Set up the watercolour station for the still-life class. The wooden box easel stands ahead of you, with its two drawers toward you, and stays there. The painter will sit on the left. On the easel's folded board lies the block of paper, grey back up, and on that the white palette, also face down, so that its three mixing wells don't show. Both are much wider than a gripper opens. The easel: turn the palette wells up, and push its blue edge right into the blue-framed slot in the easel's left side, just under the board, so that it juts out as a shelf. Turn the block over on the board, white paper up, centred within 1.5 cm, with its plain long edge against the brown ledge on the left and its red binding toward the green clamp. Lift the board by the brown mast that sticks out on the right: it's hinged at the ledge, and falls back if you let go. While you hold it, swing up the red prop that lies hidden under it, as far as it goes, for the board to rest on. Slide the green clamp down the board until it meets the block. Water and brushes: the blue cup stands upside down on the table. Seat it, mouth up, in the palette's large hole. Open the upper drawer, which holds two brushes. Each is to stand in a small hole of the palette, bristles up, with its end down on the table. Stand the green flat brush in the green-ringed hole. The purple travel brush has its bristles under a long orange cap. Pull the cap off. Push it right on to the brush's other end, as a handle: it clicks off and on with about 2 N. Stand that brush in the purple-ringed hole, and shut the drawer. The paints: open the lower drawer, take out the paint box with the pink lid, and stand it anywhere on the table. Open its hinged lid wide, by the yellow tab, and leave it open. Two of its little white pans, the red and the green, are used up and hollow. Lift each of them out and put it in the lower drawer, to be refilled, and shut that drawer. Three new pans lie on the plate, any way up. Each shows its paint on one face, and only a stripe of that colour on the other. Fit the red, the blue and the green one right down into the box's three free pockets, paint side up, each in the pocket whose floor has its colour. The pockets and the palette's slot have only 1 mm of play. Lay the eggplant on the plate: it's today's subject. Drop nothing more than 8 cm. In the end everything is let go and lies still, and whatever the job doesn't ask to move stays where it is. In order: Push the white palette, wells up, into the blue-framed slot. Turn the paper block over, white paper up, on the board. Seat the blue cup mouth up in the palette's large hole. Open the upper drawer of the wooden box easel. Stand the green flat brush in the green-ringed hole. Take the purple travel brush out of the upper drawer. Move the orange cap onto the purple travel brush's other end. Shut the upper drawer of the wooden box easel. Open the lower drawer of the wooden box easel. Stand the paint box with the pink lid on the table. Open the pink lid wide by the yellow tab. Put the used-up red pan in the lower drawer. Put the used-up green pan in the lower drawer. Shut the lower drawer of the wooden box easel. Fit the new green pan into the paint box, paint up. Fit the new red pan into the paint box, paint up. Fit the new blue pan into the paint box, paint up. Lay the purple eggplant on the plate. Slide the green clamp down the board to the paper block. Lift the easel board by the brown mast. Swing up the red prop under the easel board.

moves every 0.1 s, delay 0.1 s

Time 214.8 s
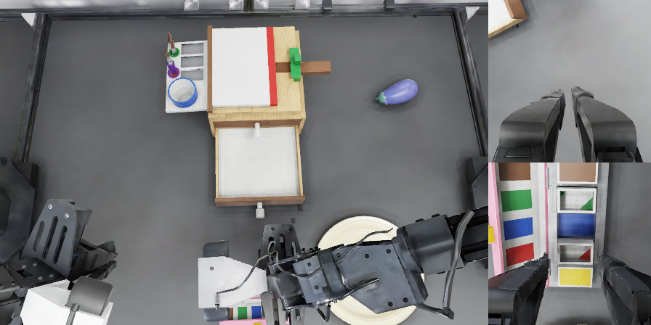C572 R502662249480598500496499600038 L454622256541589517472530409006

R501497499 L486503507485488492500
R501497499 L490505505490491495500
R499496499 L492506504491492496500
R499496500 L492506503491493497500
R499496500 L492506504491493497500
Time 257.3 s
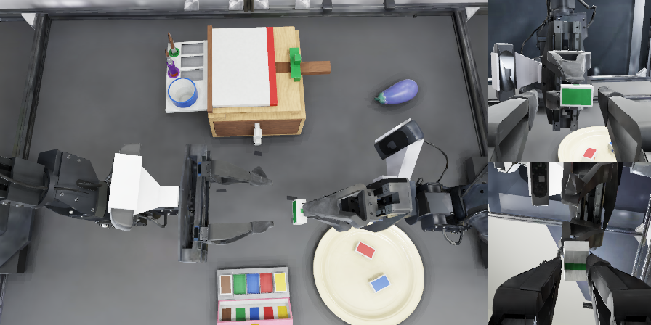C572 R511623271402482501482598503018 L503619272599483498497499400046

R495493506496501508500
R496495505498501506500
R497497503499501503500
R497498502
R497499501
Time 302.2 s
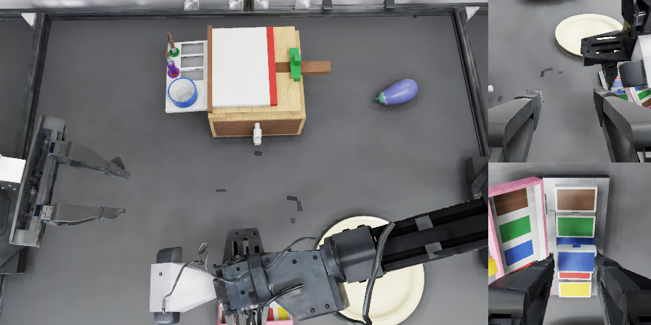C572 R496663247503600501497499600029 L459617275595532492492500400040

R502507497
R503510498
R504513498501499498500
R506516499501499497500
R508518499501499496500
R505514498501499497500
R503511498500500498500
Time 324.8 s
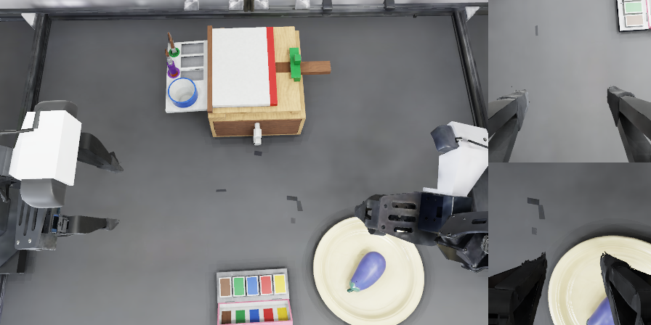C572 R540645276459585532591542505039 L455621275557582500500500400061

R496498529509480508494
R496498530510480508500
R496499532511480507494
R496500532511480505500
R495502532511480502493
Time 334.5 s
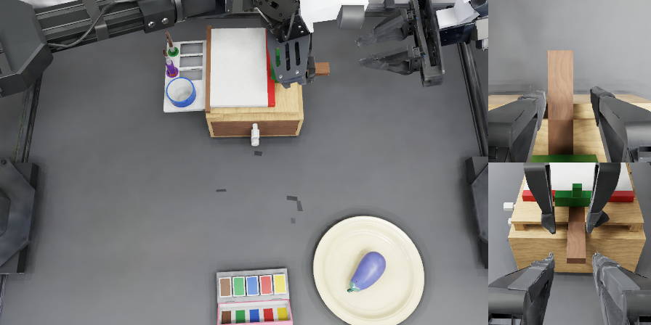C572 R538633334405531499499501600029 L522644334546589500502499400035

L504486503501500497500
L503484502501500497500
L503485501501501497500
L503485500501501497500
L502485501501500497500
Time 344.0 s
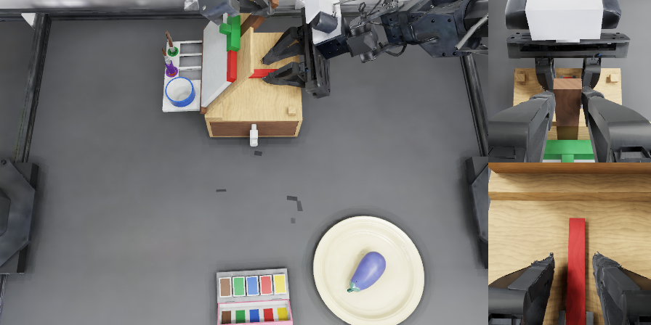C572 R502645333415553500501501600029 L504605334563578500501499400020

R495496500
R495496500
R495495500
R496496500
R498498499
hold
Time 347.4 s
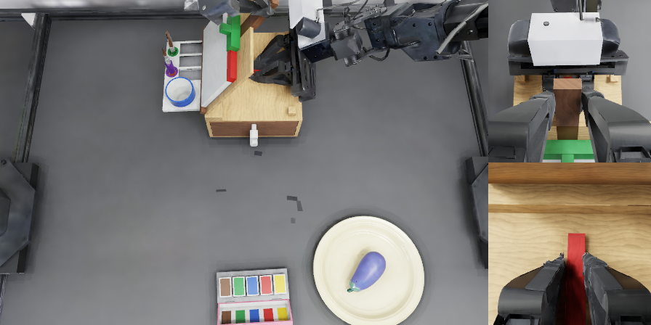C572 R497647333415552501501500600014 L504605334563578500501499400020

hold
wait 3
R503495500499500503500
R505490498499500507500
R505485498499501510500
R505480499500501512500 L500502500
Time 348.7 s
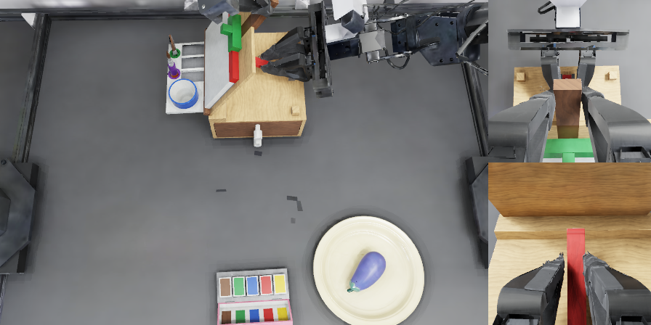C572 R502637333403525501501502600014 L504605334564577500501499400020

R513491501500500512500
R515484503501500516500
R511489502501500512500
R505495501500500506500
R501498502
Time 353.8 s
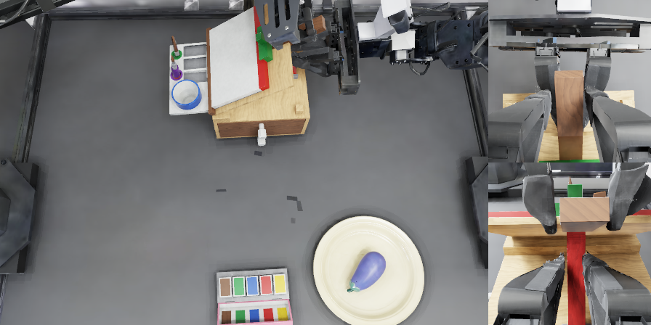C572 R509633334400508501501501600013 L520621336557582501503500400036

L502496494
L502496494
L502496495
L501496497
L500496499
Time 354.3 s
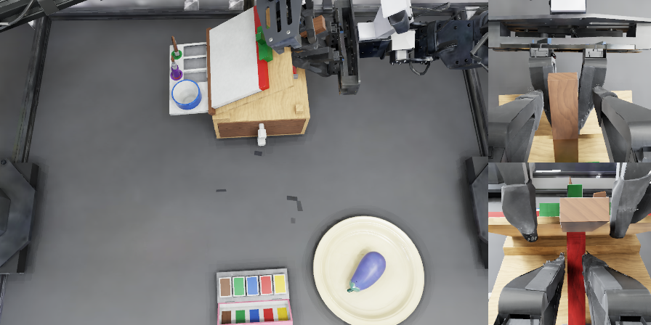C572 R509633334400508501501501600013 L520621334556583501502500400038

L500496500
L491484499
L482473498
L482473499
L476480494500498501500
L468486489499497503500
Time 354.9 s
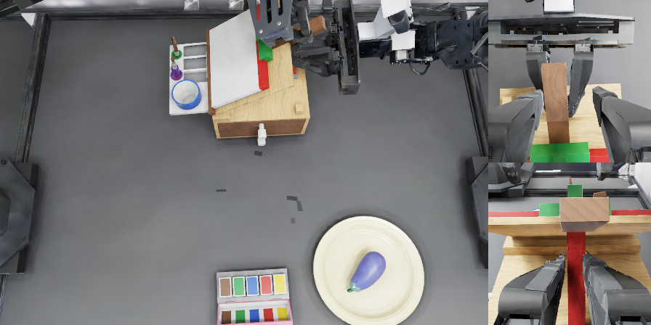C572 R509633334400508501501501600013 L516614332556583501502500400038

L472490490499498503500
L473497484499497503505
L472505478498497504505
L469507472499496504500
R500500500500500500515 L470508469499497504500
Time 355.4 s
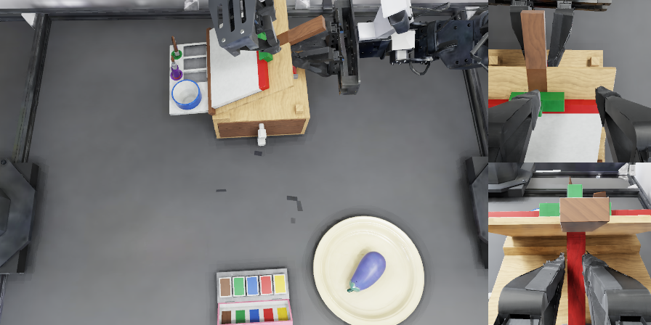C572 R509633334400508501501501600013 L504611326553585502507498400043

R500500500500500500515 L469509470500498504500
R500500499500500500512 L469510470500498504500
R501504500 L468510471500498503507
R501504500 L469511470500499503507
R500503500 L469511471
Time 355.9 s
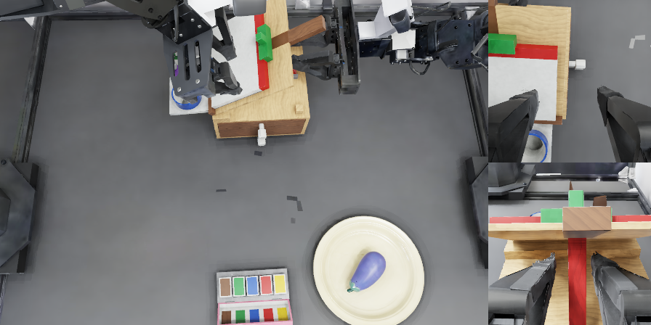C572 R509632334400507501501500600027 L490613311550587503511497401049

R514501499 L469513471
R527500497 L469513471501500502500
R537496499 L469514472
R539496502 L469513471501501501507
R539497501 L469515471501501501507
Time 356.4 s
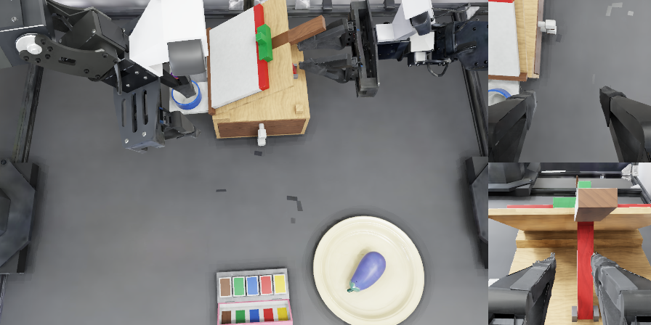C572 R518631332400508500500501600027 L477614298550587504512498401052

R538498500500502499500 L470515472501502500500
R529498494503505496500 L470516471501503500500
R520499489505508493500 L470515472501504499500
R514500485507509492500 L470515472501504499500
R510501482507509491506 L472515471501505499507
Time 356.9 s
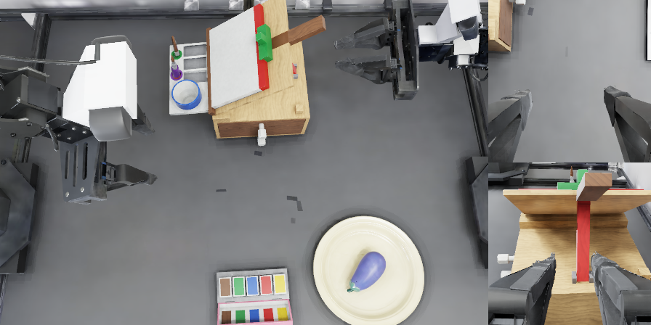C572 R530629329401513509508495600027 L464616285554584503508498400056

R507501480508509490506 L472515469501507498507
R506502481507509490500 L476515472501507498500
R507501474509509489505 L486514484501504500500
R509500468510510487505 L494513495501502502500
R507494463507507487508 L498512501501500503500
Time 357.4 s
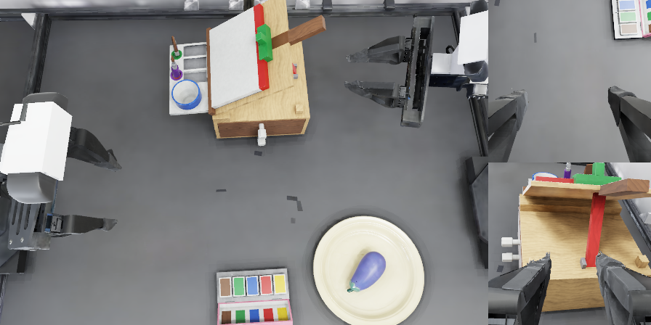C572 R532627319406524525519477595037 L456617275560580499500499400062

R504490464504505488506 L499512502501500504500
R503492476502503491500 L500511502501500504500
R504496473496501490506 L500511502501500504500
R505495471493500489506 L499510502501500503500
R502494472494499491500 L499507501
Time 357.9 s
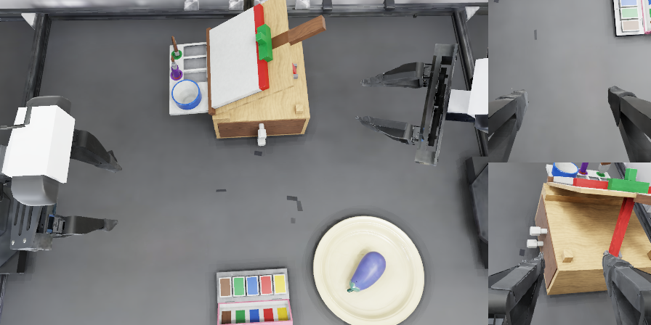C572 R534622305411537528518473595047 L455619275558581500500499400062

R503498470493498488506 L500503501
R505501467491499485505
R504501470492498486500
R504501471493497484500
R503500473493498483500
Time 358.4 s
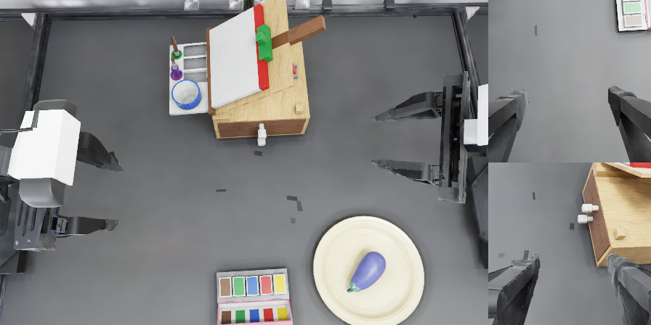C572 R537622291419555519511482598052 L455620275557582500500500400062

R502500477494498486500
R500499480494498487507
R498498484493499487507
R497498484494498487505
R497499488496498491500
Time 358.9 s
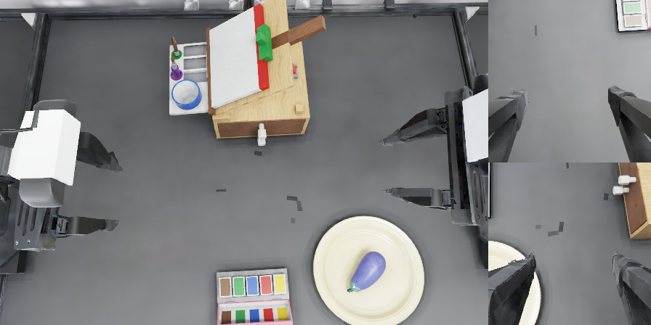C572 R539621283429570511506490599059 L455620275557582500500500400062

R499500490497498492500
R499500492497498493500
R500501492496498493500
R500501492496498493500
R500501493497498493500
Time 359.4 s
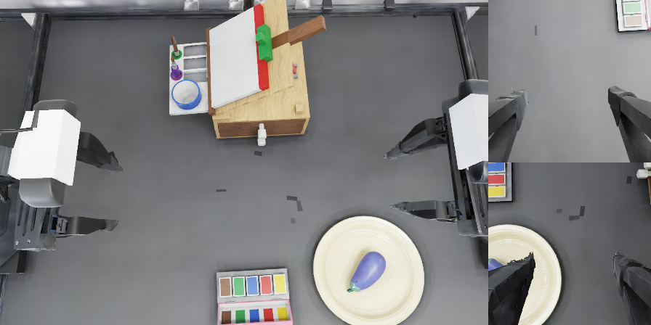C572 R540620278437578503502497600059 L455620275557582500500500400062

R500501494497499493500
R499501496498499495500
R497500498499499497500
R496501500
R496500500
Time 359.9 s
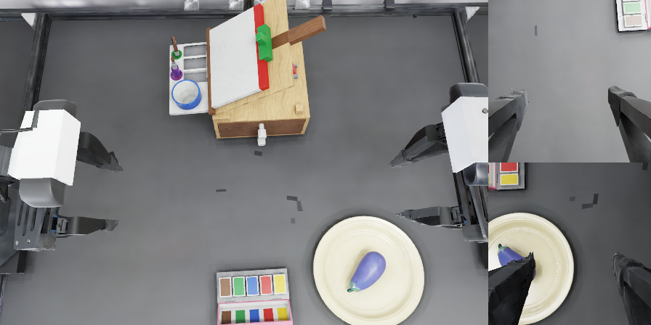C572 R541620276441581500500501600059 L455620275557582500500500400062

R496501501
R496500501
R497501501
R498500501
hold
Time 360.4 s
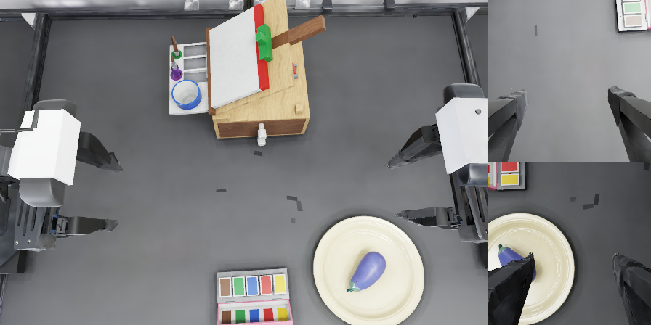C572 R540621276442582500500501600059 L455620275557582500500500400062

hold
hold
hold
hold
hold
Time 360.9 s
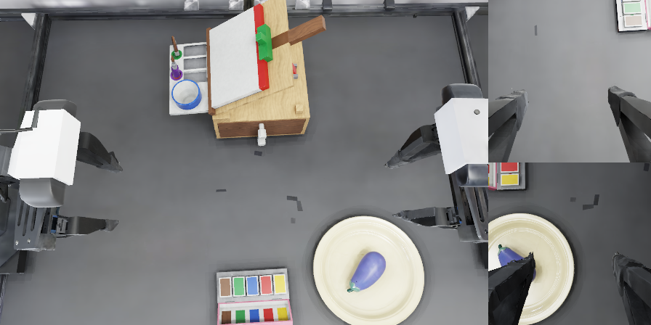C572 R540620276442582500500500600059 L455620275557582500500500400062

hold
hold
hold
hold
hold
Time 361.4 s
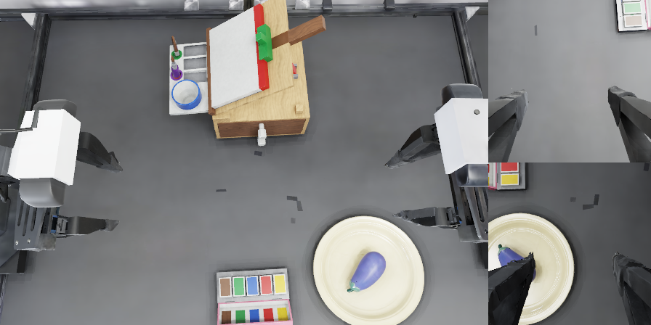C572 R540620276442582500500500600059 L455620275557582500500500400062

hold
hold
hold
hold
hold
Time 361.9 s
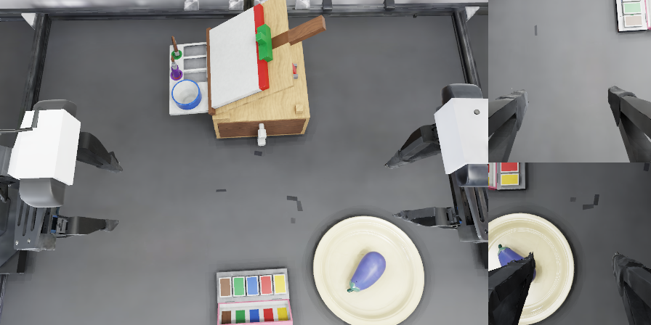C572 R540620276442582500500500600059 L455620275557582500500500400062

done
